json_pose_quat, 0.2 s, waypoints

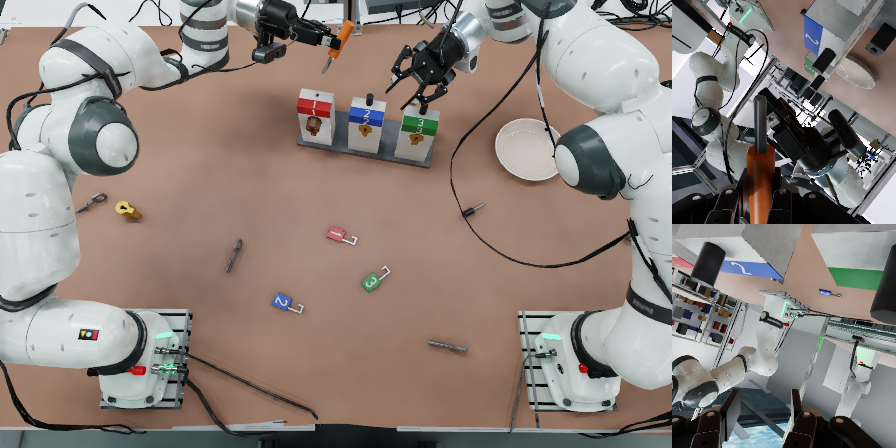R 507 -91 287, -67 72 -18, -65 -69 -33, 46. L 615 42 336, -42 -90 -7, 75 -30 -60, 22. Camera -43 32 1043, 32 2 -95, 0 -100 -2
{"right": {"position": [0.507, -0.091, 0.287], "rotation": [0.350, -0.748, 0.183, 0.534], "gripper": 0.046}, "left": {"position": [0.615, 0.042, 0.336], "rotation": [0.168, 0.461, 0.567, -0.662], "gripper": 0.022}}

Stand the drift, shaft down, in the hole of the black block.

{"right": {"position": [0.514, -0.065, 0.288], "rotation": [0.448, -0.700, 0.132, 0.541], "gripper": 0.047}, "left": {"position": [0.552, 0.033, 0.306], "rotation": [0.167, 0.600, 0.480, -0.618], "gripper": 0.000}}
